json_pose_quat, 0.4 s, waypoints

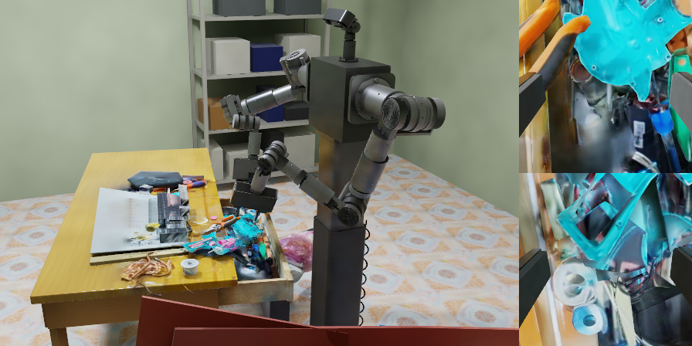R 305 -204 23, 17 18 -97, 95 -28 11, 61. L 384 -2 43, 6 -54 -84, -93 27 -24, 62. Camera 935 1682 855, -32 -88 -34, -94 34 0
{"right": {"position": [0.305, -0.204, 0.023], "rotation": [0.023, -0.791, -0.598, -0.123], "gripper": 0.061}, "left": {"position": [0.384, -0.002, 0.043], "rotation": [0.137, 0.551, -0.786, 0.245], "gripper": 0.062}}

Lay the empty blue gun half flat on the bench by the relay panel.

{"right": {"position": [0.307, -0.205, 0.023], "rotation": [0.023, -0.791, -0.598, -0.125]}, "left": {"position": [0.383, -0.004, 0.027], "rotation": [0.138, 0.554, -0.783, 0.246]}}
